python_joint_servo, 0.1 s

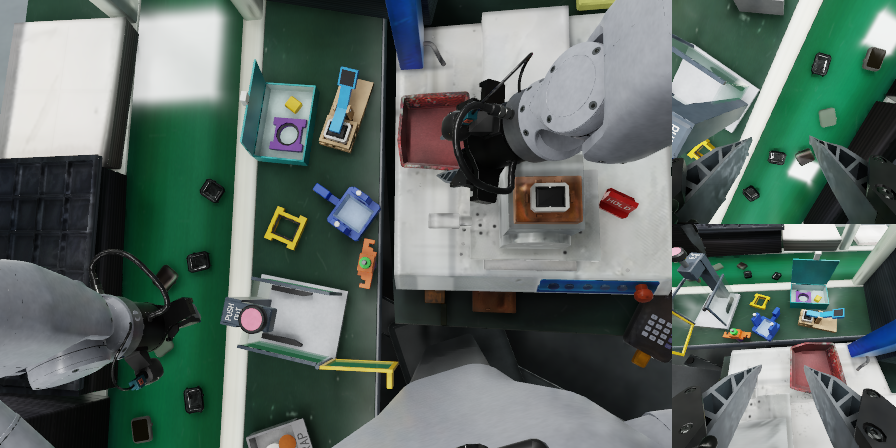R joints 34 -70 -89 -126 97 -24 -5, 308 -97 155, 24 52 -82, 91 -42 0, 48. L joints -29 -74 114 -119 19 5 13, 228 357 91, 0 0 -100, -10 99 0, 67. Camera 136 -40 829, 20 15 -97, -31 -93 -21
right.servo_j([0.588, -1.226, -1.546, -2.190, 1.696, -0.415, -0.090])
right.gripper.move(0.048)
left.servo_j([-0.499, -1.296, 1.993, -2.076, 0.336, 0.087, 0.228])
left.gripper.move(0.067)

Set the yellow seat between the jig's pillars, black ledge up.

right.gripper.move(0.049)
left.servo_j([-0.449, -1.414, 1.879, -1.948, 0.405, 0.010, 0.223])
left.gripper.move(0.072)
